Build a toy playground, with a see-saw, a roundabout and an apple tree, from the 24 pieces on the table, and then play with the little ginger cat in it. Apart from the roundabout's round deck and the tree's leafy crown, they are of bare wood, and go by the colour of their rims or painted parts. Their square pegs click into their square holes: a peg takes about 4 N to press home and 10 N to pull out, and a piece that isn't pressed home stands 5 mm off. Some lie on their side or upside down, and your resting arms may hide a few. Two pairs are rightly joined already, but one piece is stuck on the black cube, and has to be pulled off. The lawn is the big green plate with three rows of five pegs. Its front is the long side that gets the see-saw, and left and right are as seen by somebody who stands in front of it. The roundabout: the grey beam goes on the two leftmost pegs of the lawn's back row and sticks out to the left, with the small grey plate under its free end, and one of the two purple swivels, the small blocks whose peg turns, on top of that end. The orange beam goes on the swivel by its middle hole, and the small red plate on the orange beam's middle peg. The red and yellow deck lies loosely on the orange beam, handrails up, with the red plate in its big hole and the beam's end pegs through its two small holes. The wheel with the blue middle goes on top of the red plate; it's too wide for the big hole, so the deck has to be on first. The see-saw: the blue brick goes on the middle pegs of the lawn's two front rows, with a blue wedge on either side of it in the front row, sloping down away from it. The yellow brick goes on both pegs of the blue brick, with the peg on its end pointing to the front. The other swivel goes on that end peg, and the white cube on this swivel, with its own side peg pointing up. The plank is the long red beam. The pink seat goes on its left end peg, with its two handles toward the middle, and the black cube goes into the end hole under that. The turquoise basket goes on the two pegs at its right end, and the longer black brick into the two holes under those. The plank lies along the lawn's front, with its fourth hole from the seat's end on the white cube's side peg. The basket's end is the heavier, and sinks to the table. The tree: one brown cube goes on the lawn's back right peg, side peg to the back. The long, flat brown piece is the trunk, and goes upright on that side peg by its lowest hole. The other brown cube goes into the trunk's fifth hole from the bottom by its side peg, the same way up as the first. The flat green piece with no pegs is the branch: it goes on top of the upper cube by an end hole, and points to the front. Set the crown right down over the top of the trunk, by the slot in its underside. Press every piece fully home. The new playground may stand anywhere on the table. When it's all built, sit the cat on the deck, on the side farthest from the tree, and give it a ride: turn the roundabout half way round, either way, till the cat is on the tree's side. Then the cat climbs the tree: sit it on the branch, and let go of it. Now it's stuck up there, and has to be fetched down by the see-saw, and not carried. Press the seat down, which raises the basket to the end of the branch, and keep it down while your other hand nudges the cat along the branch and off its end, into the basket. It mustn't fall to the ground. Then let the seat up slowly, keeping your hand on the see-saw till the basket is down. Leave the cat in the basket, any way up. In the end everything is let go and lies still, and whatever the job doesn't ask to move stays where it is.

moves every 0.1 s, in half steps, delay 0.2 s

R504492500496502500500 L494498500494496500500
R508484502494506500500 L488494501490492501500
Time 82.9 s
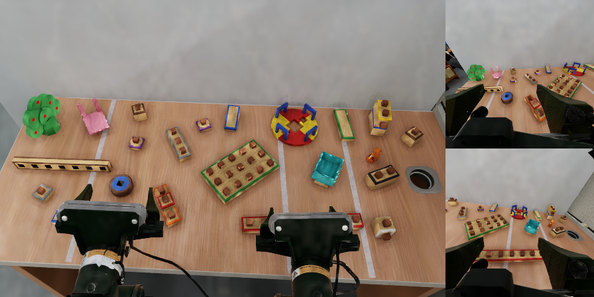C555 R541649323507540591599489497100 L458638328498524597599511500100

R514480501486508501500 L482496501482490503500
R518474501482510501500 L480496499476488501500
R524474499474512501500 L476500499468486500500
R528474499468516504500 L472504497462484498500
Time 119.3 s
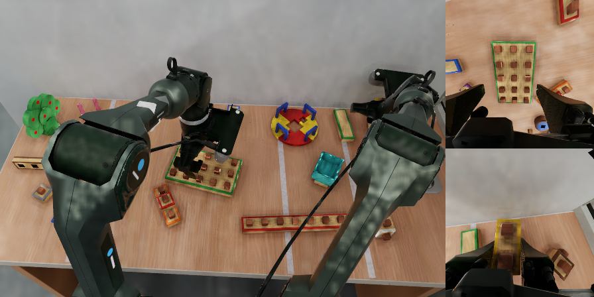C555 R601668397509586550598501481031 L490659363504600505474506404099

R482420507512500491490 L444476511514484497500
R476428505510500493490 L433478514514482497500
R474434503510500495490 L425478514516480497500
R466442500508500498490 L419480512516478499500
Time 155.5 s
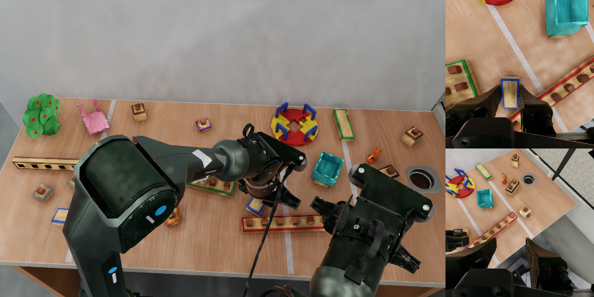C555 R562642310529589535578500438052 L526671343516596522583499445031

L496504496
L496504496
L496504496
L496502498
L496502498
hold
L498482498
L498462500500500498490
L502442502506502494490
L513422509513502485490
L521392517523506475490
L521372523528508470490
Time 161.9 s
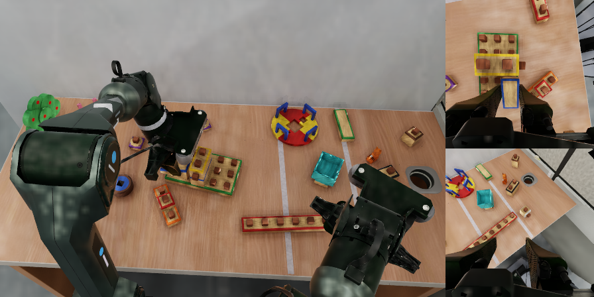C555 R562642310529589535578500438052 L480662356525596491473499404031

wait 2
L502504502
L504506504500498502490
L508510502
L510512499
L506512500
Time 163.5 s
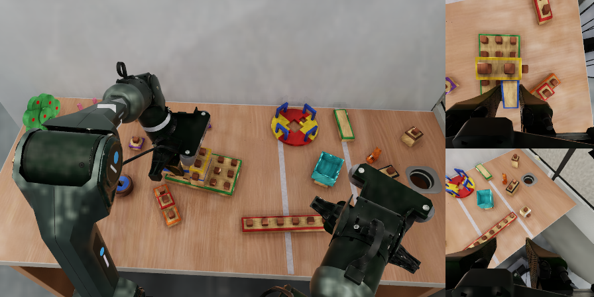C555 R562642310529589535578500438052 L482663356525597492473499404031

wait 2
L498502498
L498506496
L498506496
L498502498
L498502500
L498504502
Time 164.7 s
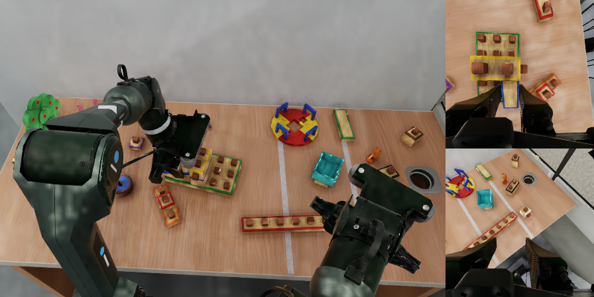C555 R562642310529589535578500438052 L482665356524597492474499403031

L500512500
L500506500
L500506498
L500506498
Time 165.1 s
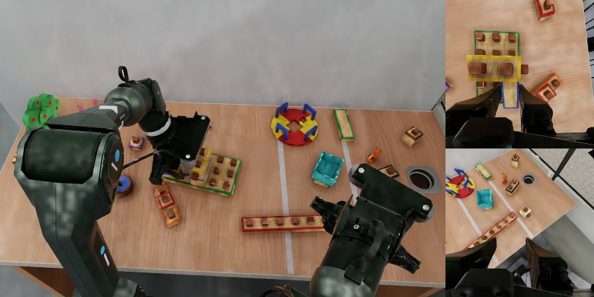C555 R562642310529589535578500438052 L481666356524597492473499404031

L500506498
L500506498
L500506498
L500504498
L500504498
L500504498
L500504498
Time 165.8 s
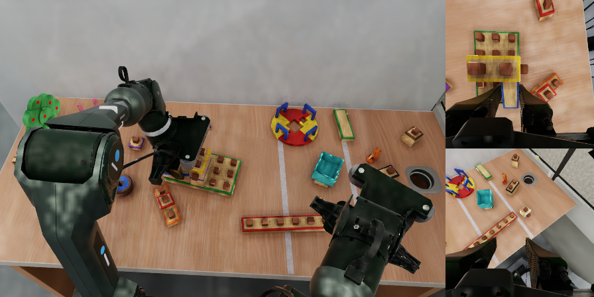C555 R562642310529589535578500438052 L481666356524597492473499404031

L500504498
L500504498
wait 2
L498510494496502502490
L496516492494502504490
L493522490492502504490
L491526488492504506490
L491524488494504506490
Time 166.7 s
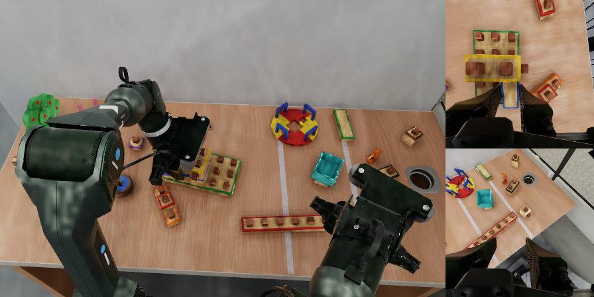C555 R562642310529589535578500438052 L481667356525597492473498404031

L491524486492504506490
L491524486492504504490
L491522488492504504490
L491524488492504504490
L491524488492502506490
L496510492496502502490
L502498498498500500490
L502502500500500500490
L502504500
L502504502
L502504500
L502504500
L502504500
L502504500
L502504500
L502504500
L502504500
L502504500
L502504500
L502504500
L502504500
L502504500
L502500500
L502498500
L502498500500500500524
L502498500500500500524
L502498502500500500519
L502490508
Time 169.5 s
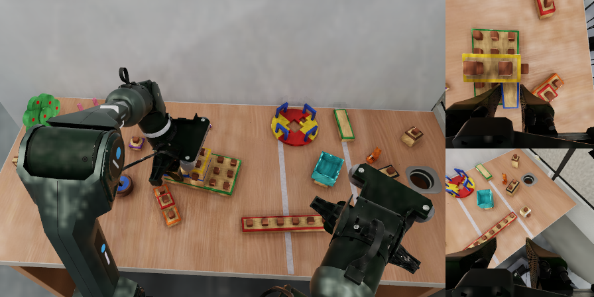C555 R562642310529589535578500438052 L481668355524596490473497404050

L504490508
L504490508
L502492508
L502492508
L502492506
L494470508
L486448507
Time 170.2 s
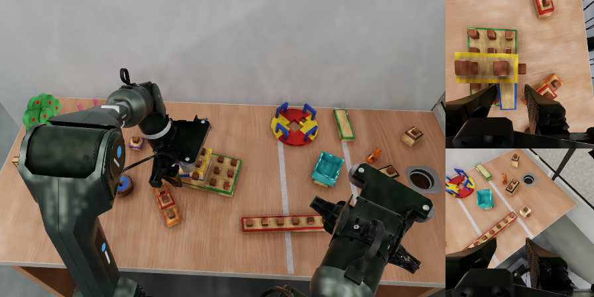C555 R562642310529589535578500438052 L481668355524596490473497404052

L482438503
L478440495
L472452491500490504500
L469460490502482506500
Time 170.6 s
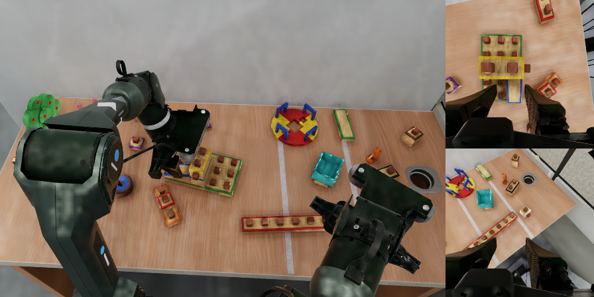C555 R562642310529589535578500438052 L481661358525596493473500404052

L463466488502470506500
L459470486500460506500
L457476480496454508500
L457480480494452508500
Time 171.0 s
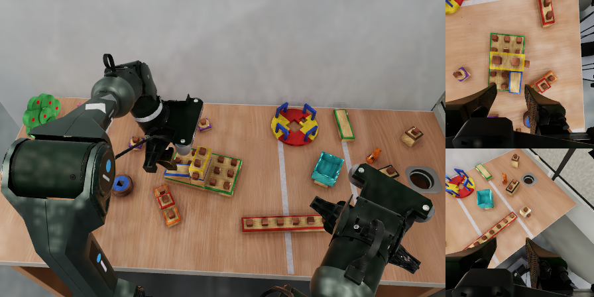C555 R562642310529589535578500438052 L478655358524597499486503401052

L457484478494450508500
L457486478494450506500
L459490476494450506500
L459490476494450506500
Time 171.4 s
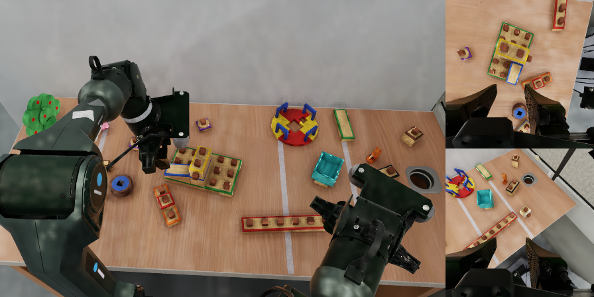C555 R562642310529589535578500438052 L472652356520598504512501401052

L459492478494448506500
L459492478494448506500
L459494478494448506500
L461496476494450506500
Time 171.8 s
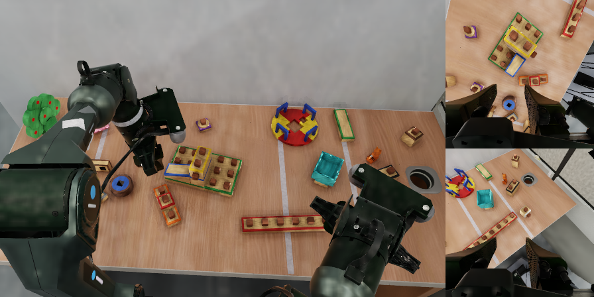C555 R562642310529589535578500438052 L468650354516598506539500408052

L461496476494450506500
L461496476494448506500
L461496476496448504500
L461498474496448504500
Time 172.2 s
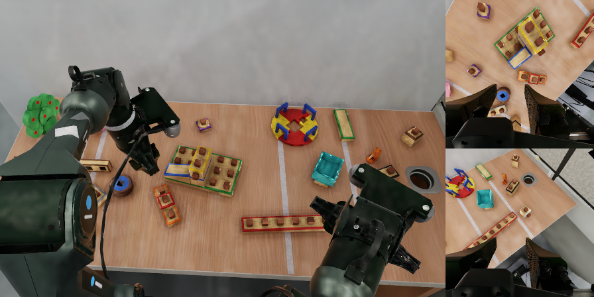C555 R562642310529589535578500438052 L463650351512599508563499422052

L461498474496450504500
L463498476496450506500
L463498476498448506500
L463500476498448506500
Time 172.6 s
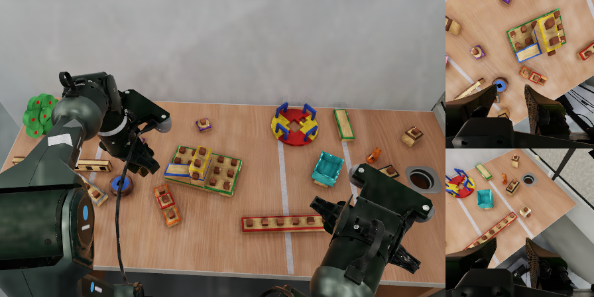C555 R562642310529589535578500438052 L458649348508599509581499442052

L463500476498448506500
L463500478500448506500
L463500478500448506500
L463500476500448506500
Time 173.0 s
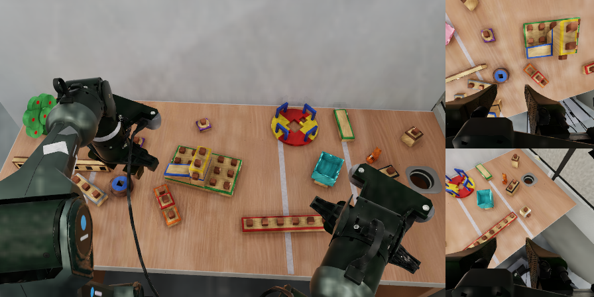C555 R562642310529589535578500438052 L455649345503600509594500467052

L463500476502448506500
L463500476502448506500
L463502476502450506500
L463502476502450506500
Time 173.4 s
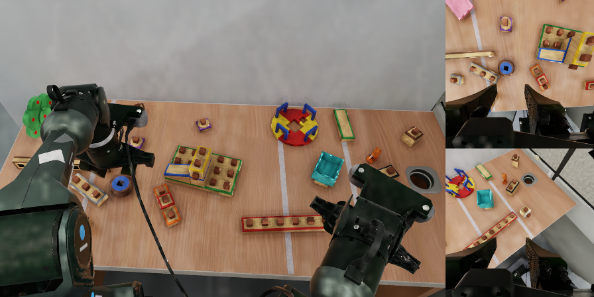C555 R562642310529589535578500438052 L451649342498600509600502494052

L465502476502450506500
L465502476504448506500
L467502476504448506500
L467502474504448506500
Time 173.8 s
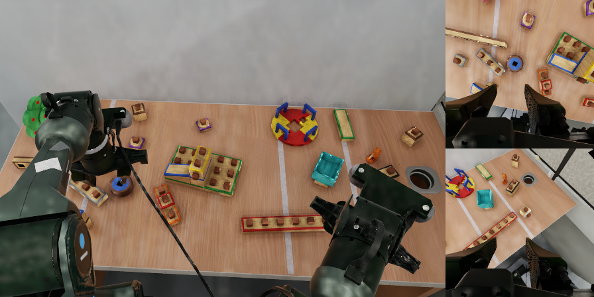C555 R562642310529589535578500438052 L447650339494599509598504522052

L467502474504448506500
L467504474504450506500
L467504474504450506500
L467504474506450506500
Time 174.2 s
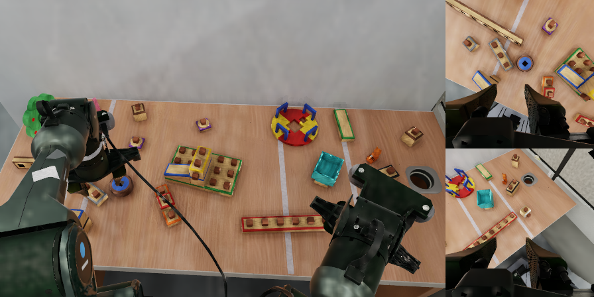C555 R562642310529589535578500438052 L443651336489599509588505548052

L467506474506448506500
L466506472506448508500
L466506472506448508500
L468506472506450508500
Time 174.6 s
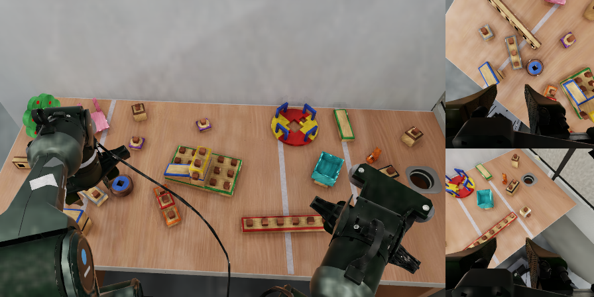C555 R562642310529589535578500438052 L440652333485599508571505570052

L468508472508450508500
L468510472508450508500
L475506479506466506500
L477506481504470506500
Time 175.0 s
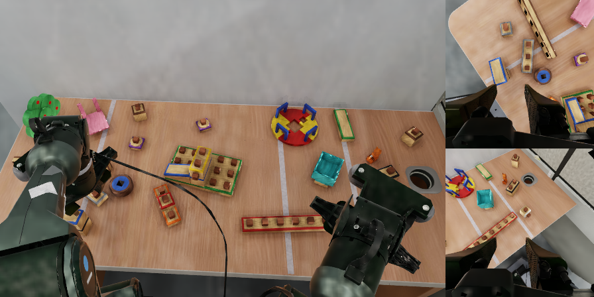C555 R562642310529589535578500438052 L436653329480598507549504587052

L479506481504474506500
L479508479504472506500
L483506483502480504500
L483506485502482504500
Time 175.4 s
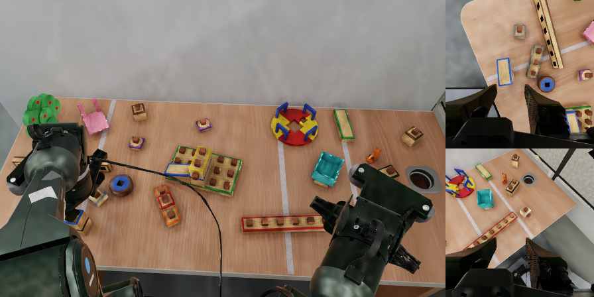C555 R562642310529589535578500438052 L434655327478597506535502594052

L483510487502484504500
L483512485502482504500
L485510487502488504500
L487506489500492504500
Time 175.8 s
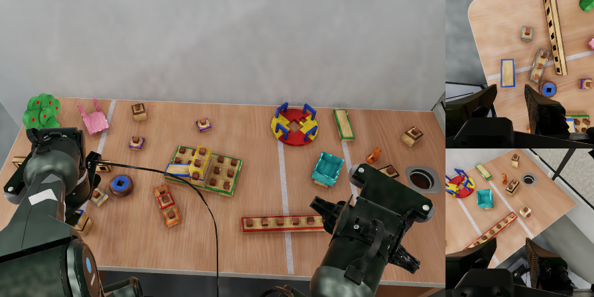C555 R562642310529589535578500438052 L433656326477597506526501597052

L489504491
L489502491
L489502491
L491502490
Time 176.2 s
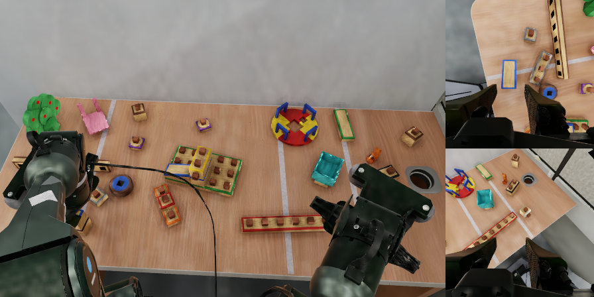C555 R562642310529589535578500438052 L433657326476597506523500597052

L494500492
L496500494
L498498496
hold
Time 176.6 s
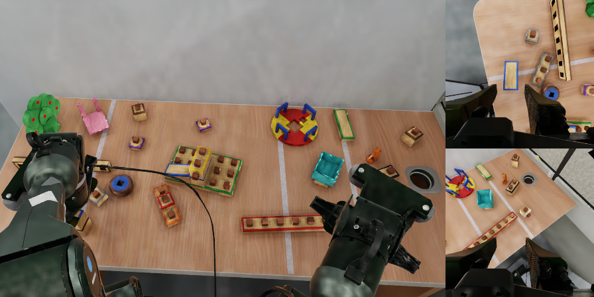C555 R562642310529589535578500438052 L432657325475597505523501597052

hold
hold
hold
hold
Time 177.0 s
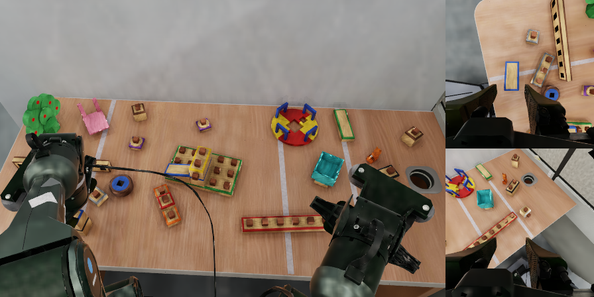C555 R562642310529589535578500438052 L432657325475597505523501597052

L496516500
L492528502
L490530505
L490530505
L492528504
L494526504
